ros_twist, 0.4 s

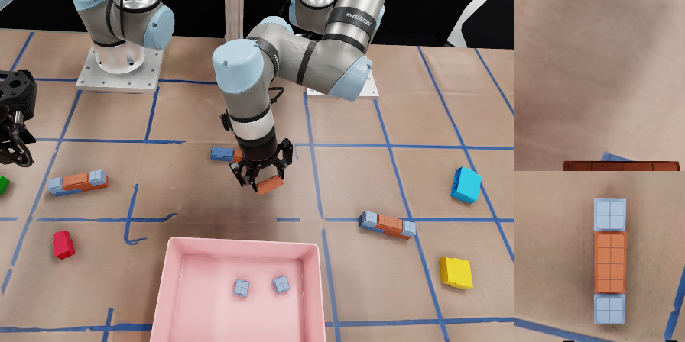R 468 -420 181, 0 0 -100, 97 24 0, 50. L 501 88 117, 17 23 -96, -41 90 15, 63. Camera 812 19 714, -49 6 -87, 2 100 6

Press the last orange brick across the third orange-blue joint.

right_twist: {linear: {x: 0.000, y: 0.000, z: 0.000}, angular: {x: 0.00, y: 0.00, z: 0.00}}
right_gripper: {position: 0.050}
left_twist: {linear: {x: 0.000, y: 0.002, z: -0.001}, angular: {x: -0.01, y: -0.01, z: 0.00}}
left_gripper: {position: 0.023}
